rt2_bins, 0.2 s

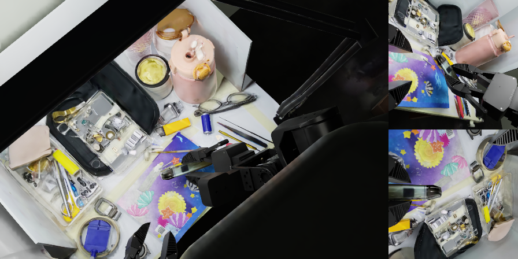R 255 -68 81, 52 41 -75, 84 -41 36, 24. L 203 70 108, 52 -71 -48, -85 -39 -36, 41. Camera 144 26 1007, 17 -16 -97, -68 -74 0

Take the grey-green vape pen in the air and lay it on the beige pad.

0 120 136 131 122 118 154 255 125 123 130 133 116 110 142
